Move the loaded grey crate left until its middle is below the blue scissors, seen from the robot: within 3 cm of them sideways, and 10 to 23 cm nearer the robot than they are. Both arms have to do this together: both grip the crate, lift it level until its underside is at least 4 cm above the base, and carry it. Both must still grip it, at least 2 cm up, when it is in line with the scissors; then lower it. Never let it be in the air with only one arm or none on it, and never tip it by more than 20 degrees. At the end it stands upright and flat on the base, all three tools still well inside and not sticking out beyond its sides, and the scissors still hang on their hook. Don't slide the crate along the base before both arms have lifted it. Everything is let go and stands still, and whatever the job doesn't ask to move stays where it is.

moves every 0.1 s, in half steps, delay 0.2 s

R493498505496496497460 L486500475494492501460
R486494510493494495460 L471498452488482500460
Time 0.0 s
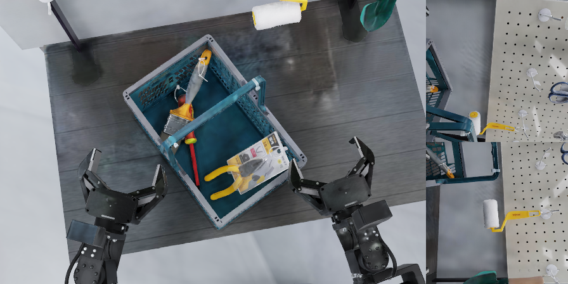C578 R545738300467502594594507533107e590703176 L468732297523497597597489477107e463705164

R479486512489492492460e550496518 L466500432484476501460e477472416
R475486514487490491475e564494527 L469500427482474501474e470466413
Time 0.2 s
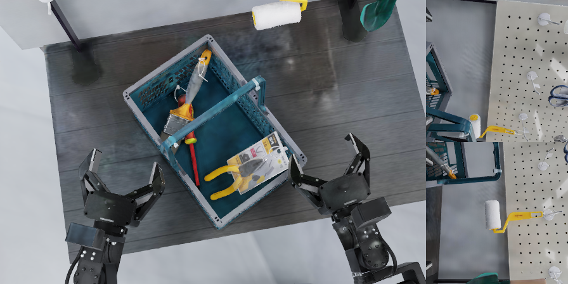C578 R544738301466505594594506534089e591703176 L466732294519499598597488481089e463705160

R480486508495490493488 L493502452487488502487
R480486508495492495495 L499502461488486500495
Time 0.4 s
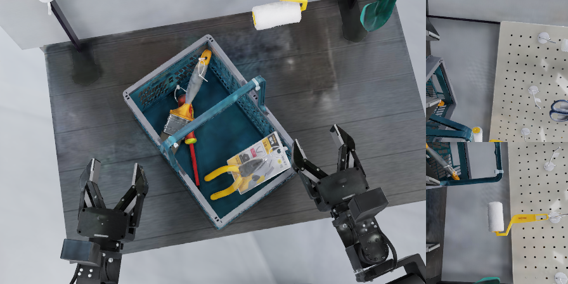C578 R543737302464511593593505536062e595702178 L461731288508505600599487492063e462702153

R477490512489490492500e541496532 L494498456482476501500e484474454
R474480517489488492500e547496542 L504496456480472498500e484474456
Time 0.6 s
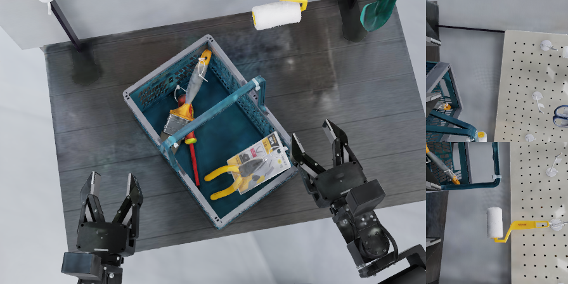C578 R541736303461514591592504539055e600702180 L460732283503510599599488498055e460700147

R472480517490486490500 L519496465482476501500
R470480517490488490500 L531496477482474501500
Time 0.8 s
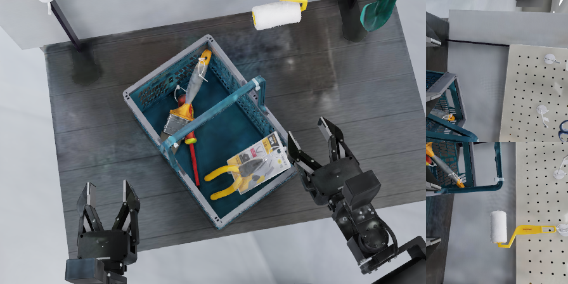C578 R539736304459519589591503541054e603702183 L459732279492517598599488510054e460697143

R472480517490490490500 L537496487480472498500e520504502
R472480517489490492500 L549492499482472497500e516514523
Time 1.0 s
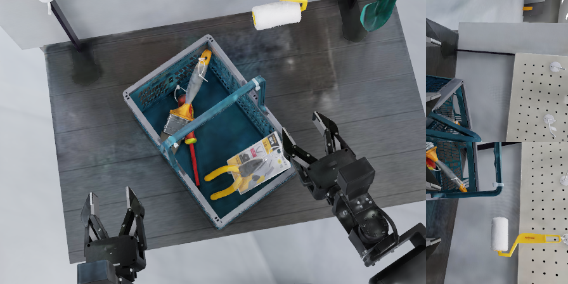C578 R536735306456525586589502545054e606702187 L460732276483524596597490520054e461696140

R474480517489488492500e511502549 L561488514484476499500
R476480518489488492500e509502551 L570488526484476499500
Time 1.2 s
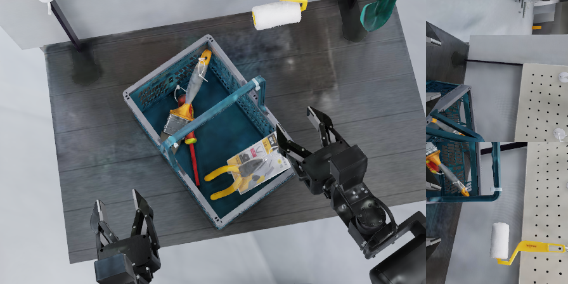C578 R534734307454531583588501548054e607702190 L463732274471531591594492533054e465697141

R478482518491490492500 L570488530486478497500e552528567
R481484513495492495500 L556490527490484498500e521524561
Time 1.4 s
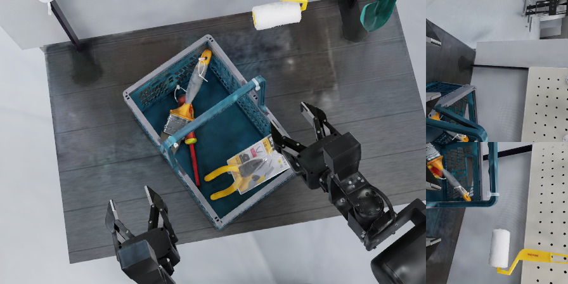C578 R531733309452537580586501552054e607702195 L469732275463537585591495542054e469699145

R486488510497494495500 L546490527494490499500
R489492506496496497500 L540494524496492499500
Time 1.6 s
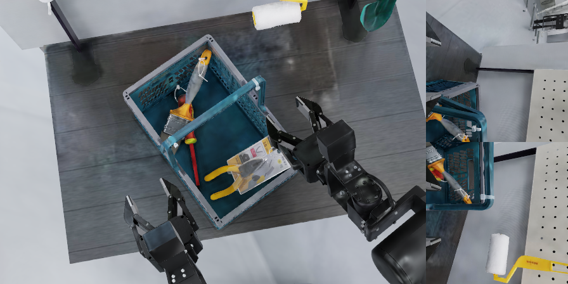C578 R529732310450540577584500554054e607703199 L475731277456542579587497549054e474701151

R491492506496496497500 L535496521496494499500e495514550
R493494505 L529496518496494499500e485514548
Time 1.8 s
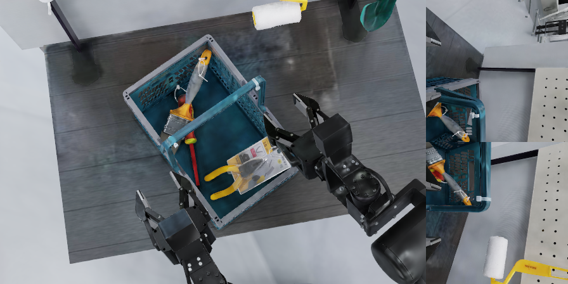C578 R528731311450542575583500556054e607703201 L479731279453544577585498553054e476703156

R493492505498498498500 L521494516498496502500
R493496503 L520496514498498502500
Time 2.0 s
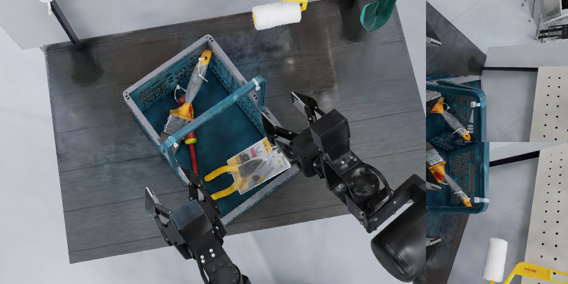C578 R528730311449544574582500557054e607703202 L482731281451546574583499556054e476704160

R493494503498498500500 L517498509498498500500
R494498501 L517498509498498500500e481506533
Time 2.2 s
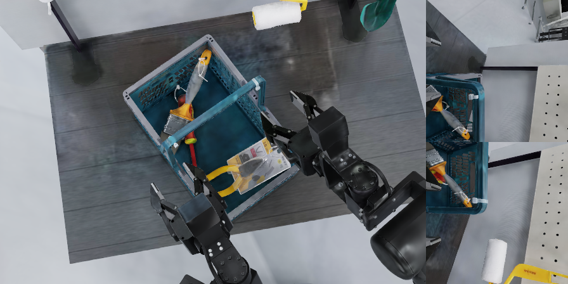C578 R527730312449545574582499557054e607703204 L484730282450546573582500557054e475705164

R493496503 L515500509498496500500e479508537
R493496503498498500500 L512496512500498502500
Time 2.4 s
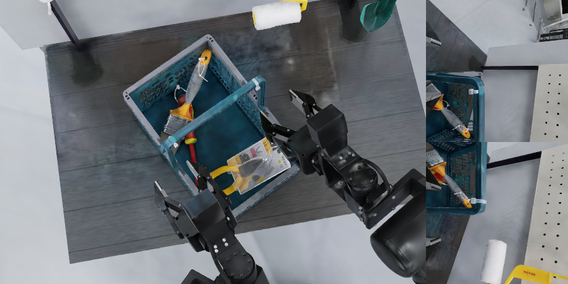C578 R527730312449546573582499557054e606703204 L486730283449547572582500558054e475706166

R496498501 L511496508
R498496502 L506498503e485502515
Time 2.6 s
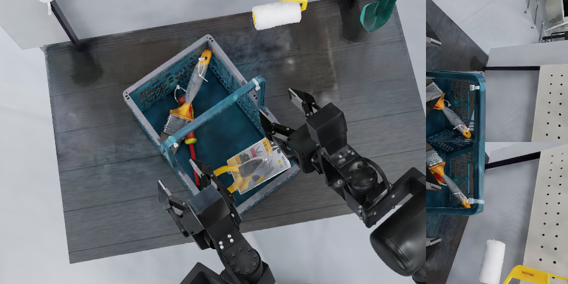C578 R527730312449546573582499558054e606703205 L487730284448547571581501559054e473706169

Le483502513
hold
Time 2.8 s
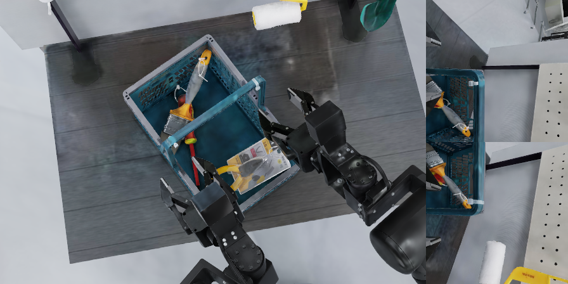C578 R526730312449547572581500558054e606703206 L488730284448548571581501559054e473706171

hold
hold
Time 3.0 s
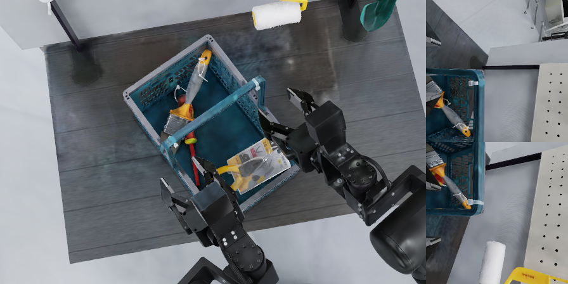C578 R526730312449547572581500558054e606703206 L487730284448547571581501559054e471707172

hold
R487502516 L489504516
R478506528 L478506530
R476506530 L473504534e466502538
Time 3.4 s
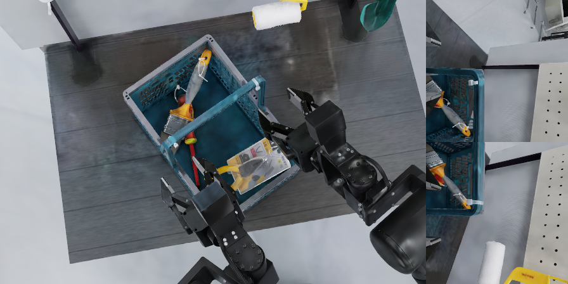C578 R526730313449547572581500558054e605703206 L487730285448547571581501559054e471707172

R481504525 L479502526e458502539
R488502512 L486498518
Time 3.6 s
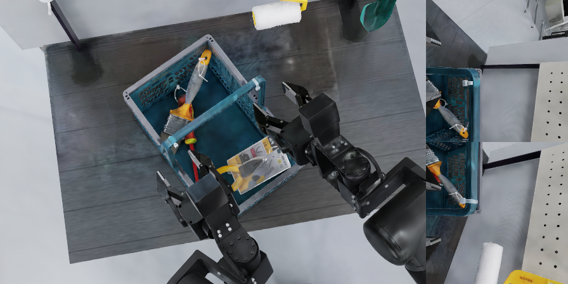C578 R524730316449547572581500558054e603704209 L485731288448548571581501559054e470707175

R490502510500502500486 L491498515500502500487
R490504512500502500486 L493502513500502500487
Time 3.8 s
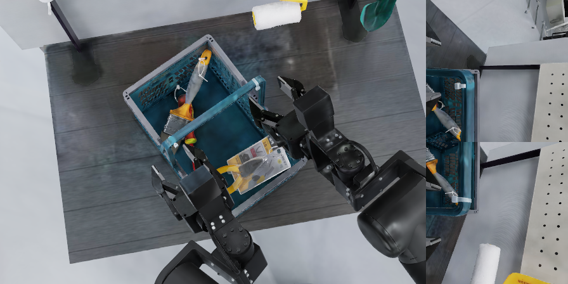C578 R522730318449547572581500558054e602704211 L483731290448548571581501559054e466707178

R489504514500500500491 L487500514500500500491e475498522
R490504512e501496518 L490502512e473498523
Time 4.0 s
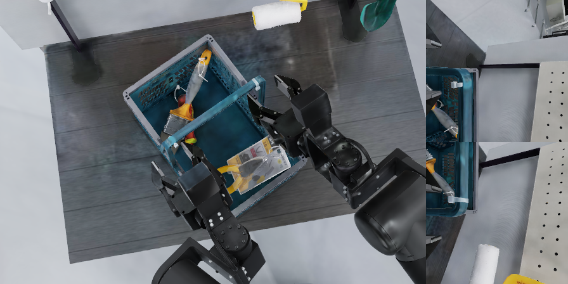C578 R522731319449547572582500558046e601704212 L483731291448548571581501558047e465707179

R490502512e503496519 L489498516
R491504513 L491500515
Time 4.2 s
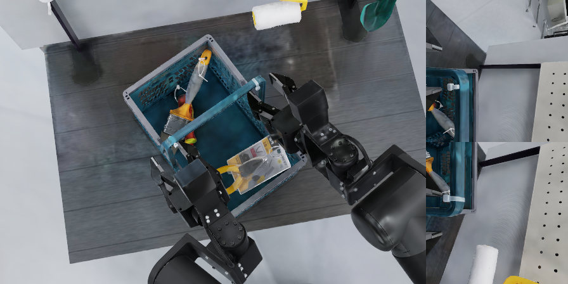C578 R520731320449547572582500558041e600704213 L482732292448548571581501559042e463707181

R494504509 L492502511
R495502505500500498460 L495500505500500502460
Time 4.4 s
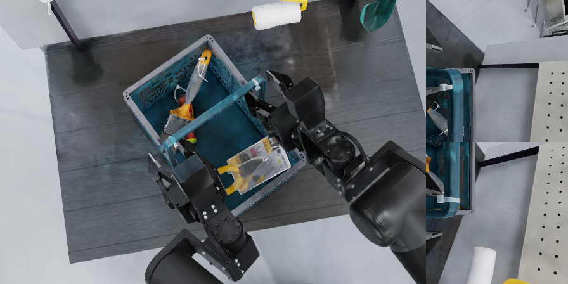C578 R520731322449547572582500558041e600704215 L481732294448548571581501558042e462707183

R498502502500500500460 L498500502500500500460e488498508
R498502500500500500472 L500500502500500500472e491498506
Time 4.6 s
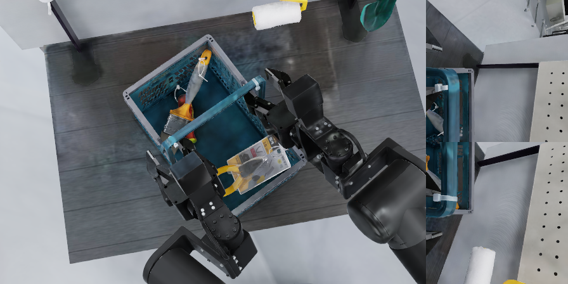C578 R519731322449547572582500558035e600704216 L480732295448548571581501558035e461707183

R500502498500500500492 L500500502502500502491
R502506498500502498493 L502498500502500500493
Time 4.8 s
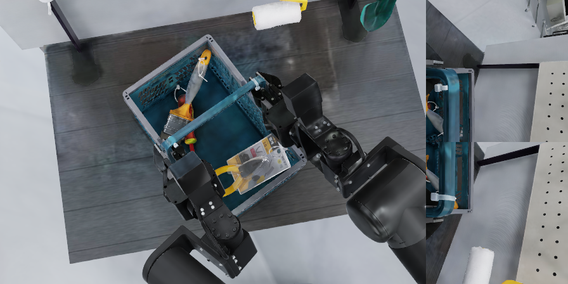C578 R519731323449546572581500558008e599704216 L480732295448548571581501559009e461707184

R502506498500502498493 L502500500500500498494
R502506498500502498493 L504500501500502498494
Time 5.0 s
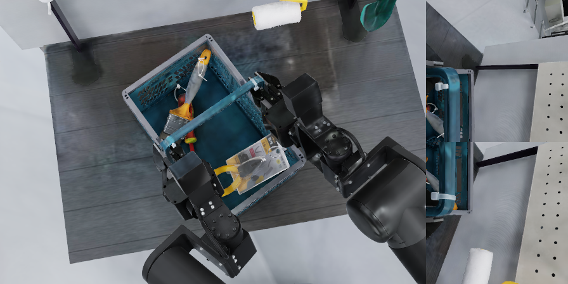C578 R519731323448546572581500558008e599704216 L480732295448547571581502559008e460706184

R502506498
R502506498
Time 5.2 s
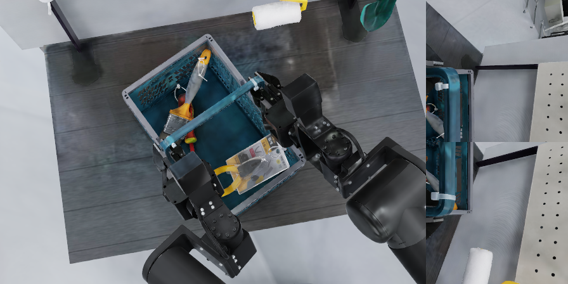C578 R519731323449546572581500558008e599704216 L480732295447547571581502559008e460706184

R502506500
R502506500
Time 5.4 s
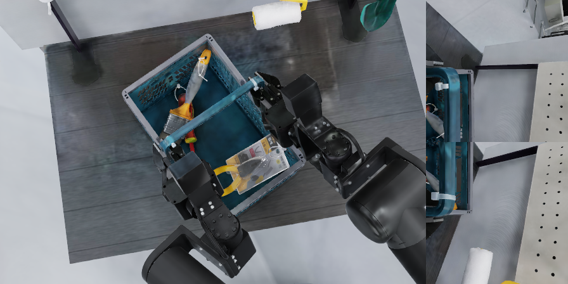C578 R519731323449546572582500558008e599704216 L480732295448547571581501559008e460706184

R502506498
R502506498
R502506498
R502506500
R502490500 L502488500
R502476498 L502476500
R502452500 L500450502
R499430504 L499428504
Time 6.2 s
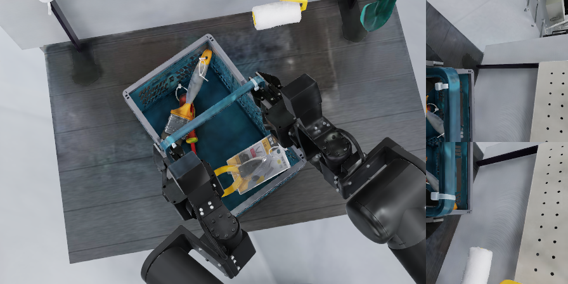C578 R519730322449547572582499557008e599704216 L480732294449548571581501558008e460706184

R497426506 L497424507
R497436506 L497434506
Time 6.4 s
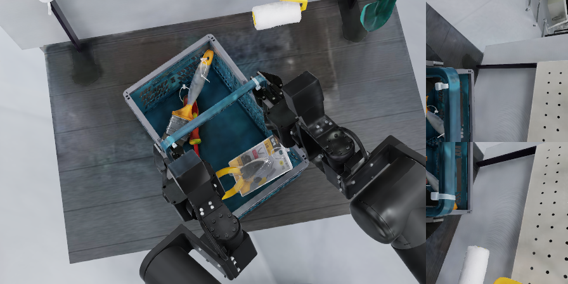C578 R519726322450548572582500557008e599704217 L480727294449549570581502558008e460706184

R499462506e505494517 L497460506
R499482506e508496512 L499480506
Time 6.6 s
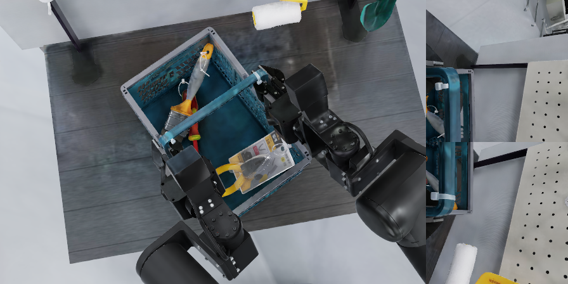C578 R519719322450548572582499558008e599703219 L480721294449549571582501558008e460706186

R499494504 L499490504
R500494502 L499492504
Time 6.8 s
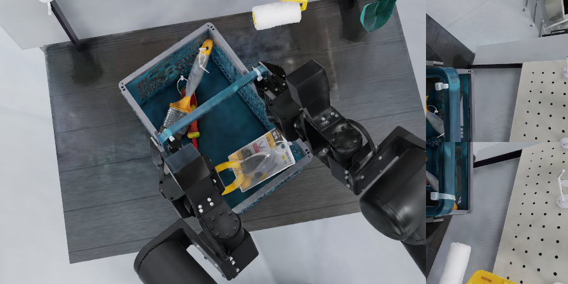C578 R519716322450547572582500557008e599703220 L480718294449548571582501558008e460706187

R500494502 L500492502
R500494502 L500492502
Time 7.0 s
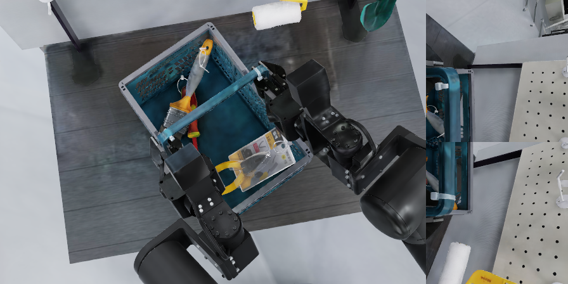C578 R519716322450547572582499557008e599703220 L480718294449548571582501558008e460706187

R500494502 L499492504
R500494502 L499492504
R498496502 L500492502
R498496502 L498492502
R498496502 L498492502
R494496491 L493492493
R489498482 L489492482
R482504466 L482500466
R479508459 L479504459
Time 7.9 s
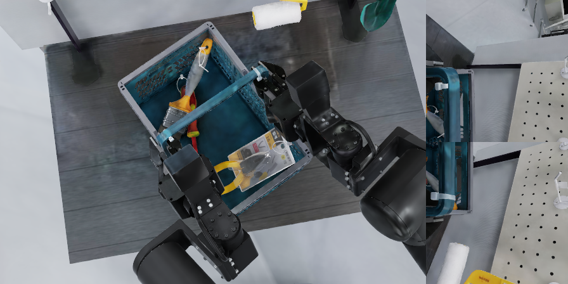C578 R518715321450547573582499557008e599703220 L480718293449548571581501558008e459706186

R482526464 L482520464
R487540473 L487534473e500500457
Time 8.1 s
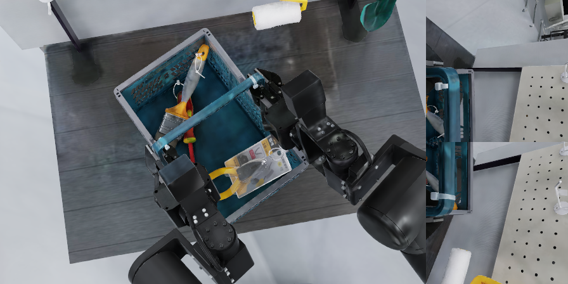C578 R517716318449546573582499557008e599703218 L478718290449548571581501558008e457706182

R493532482 L493526484e510502471
R498534491e515496497 L498528491
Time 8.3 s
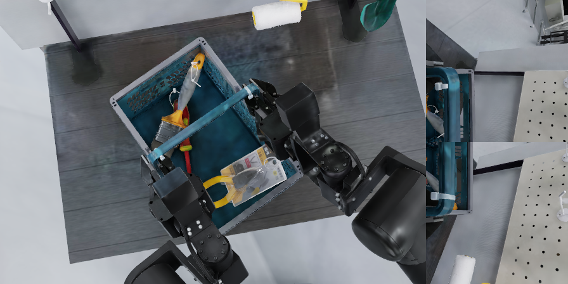C578 R515718315449546573582499557008e599704215 L476720287449548572581501558008e456706178

R500532500e514496501 L498528500
R500534500 L500528500
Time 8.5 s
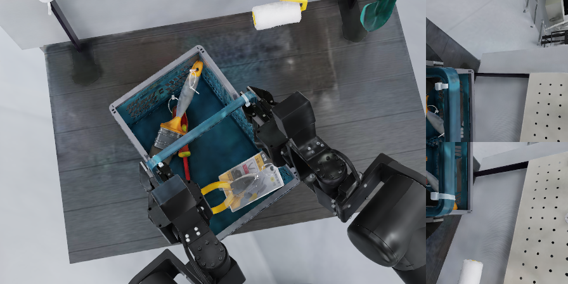C578 R514721313449546573582499557008e600704214 L476723285449548571582501558008e456706175

R500526500 L500520500
R500520498 L500514500
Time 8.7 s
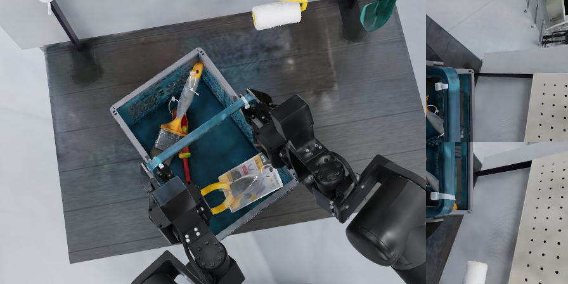C578 R514725313449546573582499557008e601704214 L476727285449548571581501558008e456706175

R500516498 L500512500
R500516500 L500512500
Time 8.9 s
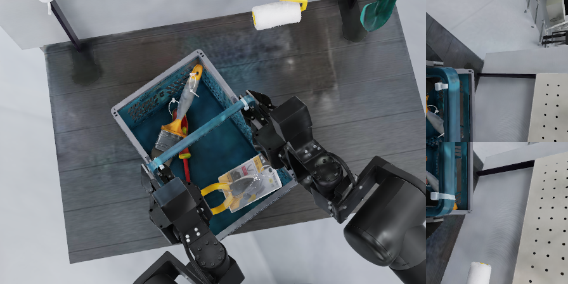C578 R514727313449546573582499557008e601704213 L476729285449548571581501558008e456706174

R500518500 L500512500
R500518500 L500512500
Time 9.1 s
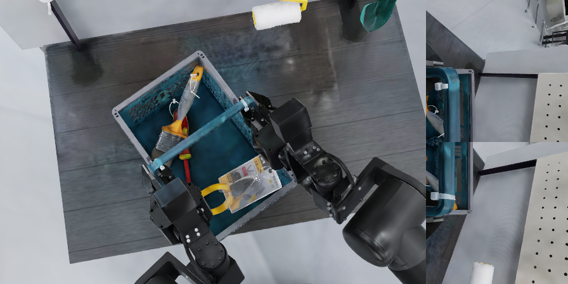C578 R514728313450546573582499557008e601704213 L476730285449548571581501558008e457706174

R500516500 L500510502
R500510500 L500504500
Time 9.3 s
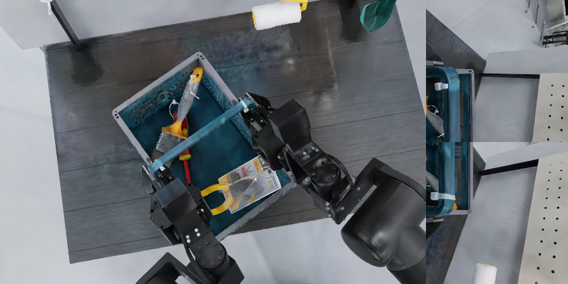C578 R514730313449546573582499557008e601704213 L475732285449548571581501558008e457706174

R502508498 L500504500
R503508496 L500504500
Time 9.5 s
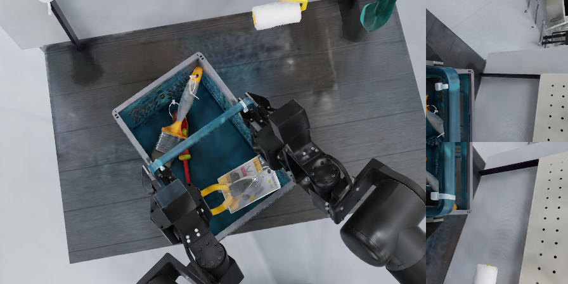C578 R514730313449546573582499557008e601704213 L475732286449548571581500558008e457706174

R503508496 L500504498
R500508498 L500504498
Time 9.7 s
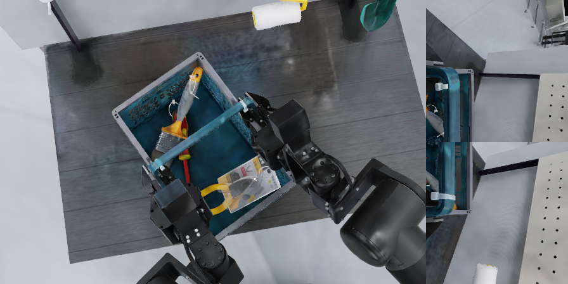C578 R514730313449546573582499557008e601704213 L475732286449548571581500558008e457706174

R500508498 L500504498
R501508496 L500504498
R501508496 L500504498
R500508498498500500536 L500504500498500502536
R500508498498500500536 L500504500498500502536
R501506496498498500528 L496500499500498502528
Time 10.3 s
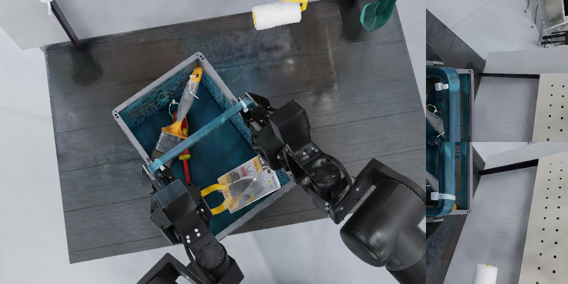C578 R514730314449546573582499557011e601704213 L476732286449548571581500558011e457706174

R499506496498498500509 L494498501502498502510
R500506498 L494498501
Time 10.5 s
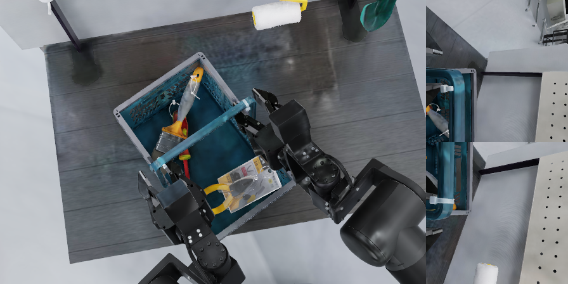C578 R514730313449546573582499557037e601704213 L476733285449548571582501558037e457706174

R500506498 L492498500
R500506498 L492498500
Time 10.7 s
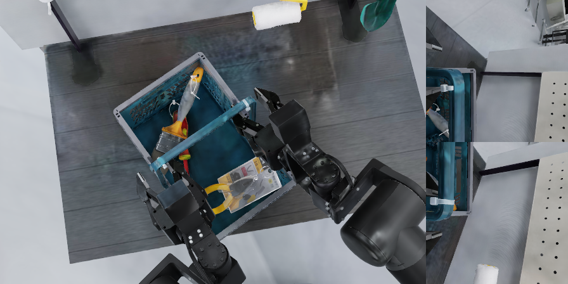C578 R514731313449546573582499558042e601704213 L477733285449548572582500558042e457706174

R500506498 L492498500
R514502478498500500512 L505494483500498502511
R526498462500500500512 L517490467500498502511
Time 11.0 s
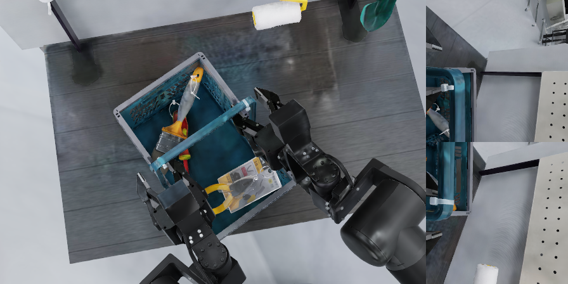C578 R514731313449546573582499558042e602704212 L477733285449548572582500557042e457706174

R524500468500500498508 L514494470500498502507
R519498473 L509494475
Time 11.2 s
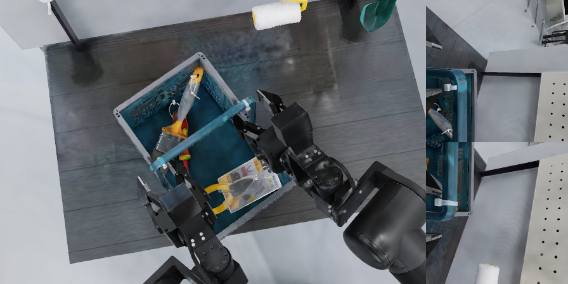C578 R516730311449546573582500558049e603704211 L478732283449548571582501558049e457706173

R517494477 L508490479
R517498477 L510490480
